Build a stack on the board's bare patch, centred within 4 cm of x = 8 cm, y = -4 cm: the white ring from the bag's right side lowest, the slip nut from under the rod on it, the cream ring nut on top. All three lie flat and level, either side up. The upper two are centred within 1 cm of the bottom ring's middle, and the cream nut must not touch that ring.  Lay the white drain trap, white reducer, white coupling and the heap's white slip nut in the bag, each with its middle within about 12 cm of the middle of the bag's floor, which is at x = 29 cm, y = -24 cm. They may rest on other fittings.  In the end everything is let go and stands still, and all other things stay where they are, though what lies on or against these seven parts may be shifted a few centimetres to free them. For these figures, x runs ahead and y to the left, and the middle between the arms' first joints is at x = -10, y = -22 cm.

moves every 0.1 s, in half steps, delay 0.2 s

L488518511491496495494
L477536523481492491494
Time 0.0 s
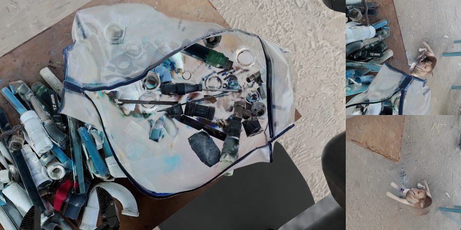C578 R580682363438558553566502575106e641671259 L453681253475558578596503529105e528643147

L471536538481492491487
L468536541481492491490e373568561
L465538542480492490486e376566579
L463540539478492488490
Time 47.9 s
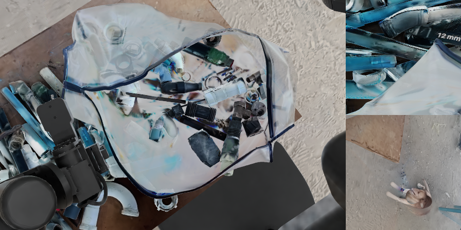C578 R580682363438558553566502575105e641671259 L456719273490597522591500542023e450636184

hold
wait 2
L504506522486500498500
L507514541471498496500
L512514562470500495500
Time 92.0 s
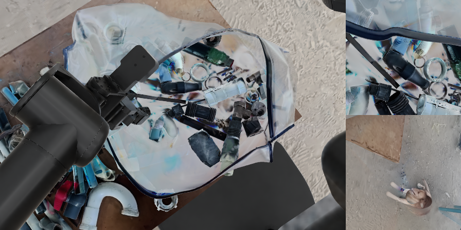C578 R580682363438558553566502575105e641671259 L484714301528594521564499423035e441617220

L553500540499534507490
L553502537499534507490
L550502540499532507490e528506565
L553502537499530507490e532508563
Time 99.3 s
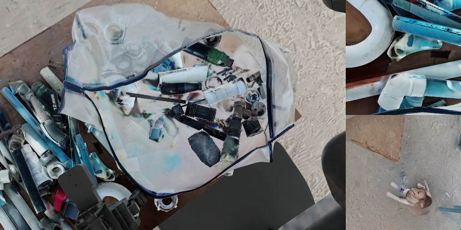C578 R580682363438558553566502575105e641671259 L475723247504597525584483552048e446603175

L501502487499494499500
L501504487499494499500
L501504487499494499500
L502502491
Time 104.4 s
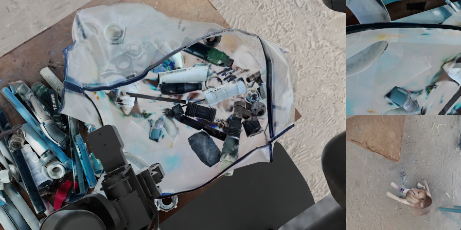C578 R580682363438558553566502575105e641671259 L487718264506597525590484540034e451630178

L539498564504520501490e525578565
L540498563504520501490e524566569
L539498564504520501490
L539498564503520503490
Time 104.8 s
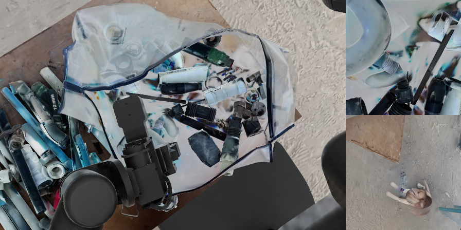C578 R580682363438558553566502575105e641671259 L496718276509596526595484526034e455647190

L539498562503520503490
L540498560504520501490
L539500562503520503490
L538500563503520503490
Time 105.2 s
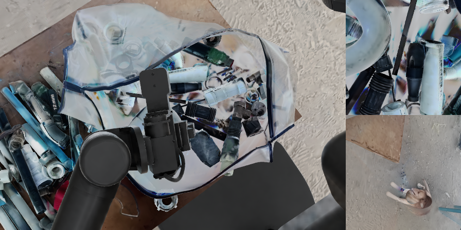C578 R580682363438558553566502575105e641671259 L504718288512596527598484511034e459655205

L539498562503520503490
L537498560503520503490
L539500562503522503490
L538500563503520503490
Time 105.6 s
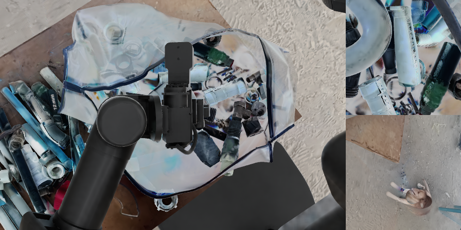C578 R580682363438558553566502575105e641671259 L512718300515595526599485496034e463658221

L539498562503520503490e514482577
L537498560504520504490e513474576
L535498560504520504490
L533506553503518503490
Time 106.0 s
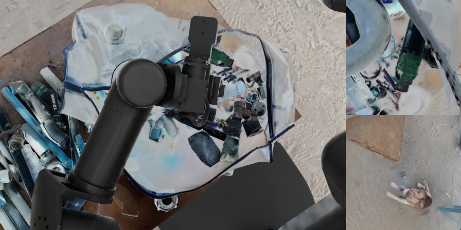C578 R580682363438558553566502575105e641671259 L521718312518595526597486482034e468657236

L527510545502514504490
L522512536500510503490e505470545
L514516523e495472530
L498522514
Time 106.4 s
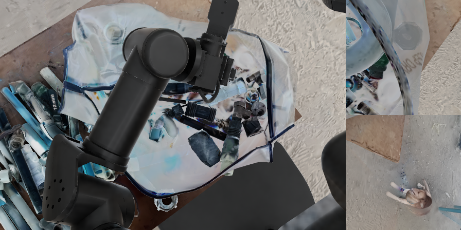C578 R580682363438558553566502575105e641671259 L528720322520595525595488470034e472653248

L502522507
L505516507
L504514504e496490507
L503508503e492486506
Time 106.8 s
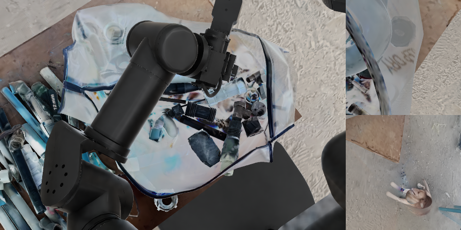C578 R580682363438558553566502575105e641671259 L529724325520595525594489469034e472650251

L496506502
L497508503
L497512503
L499512501
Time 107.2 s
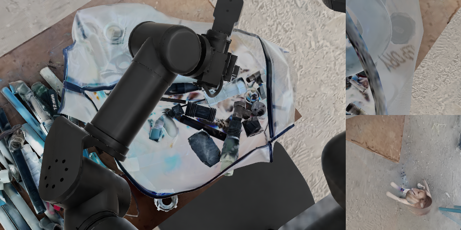C578 R580682363438558553566502575105e641671259 L530725325520595525594488469034e472649252

L501510501
L500506500501500501514
L499504501501500501512
L499504499500500500510
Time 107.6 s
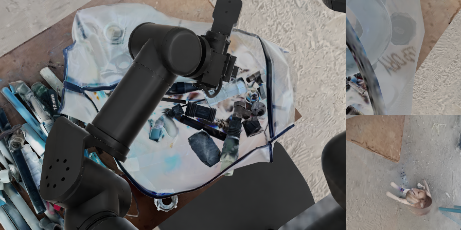C578 R580682363438558553566502575105e641671259 L529727325520595525594488469035e472650252

L496504499
L494504500
L496504499
hold
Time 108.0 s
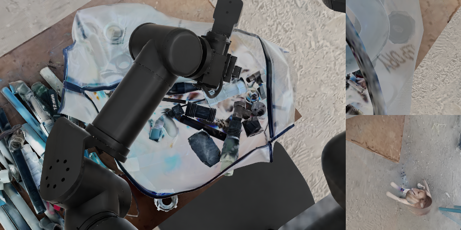C578 R580682363438558553566502575105e641671259 L530727326520595526594488468045e472650252

hold
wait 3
L501476501
L501452501
L494430497
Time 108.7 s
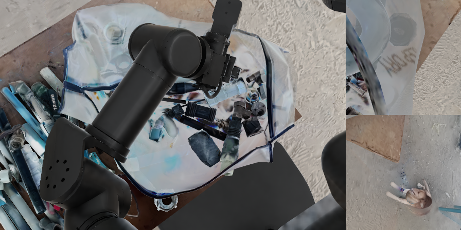C578 R580682363438558553566502575105e641671259 L529727325520595525594489469045e471649252

L487422488
L480434477
L478446470
L477452463e458474475
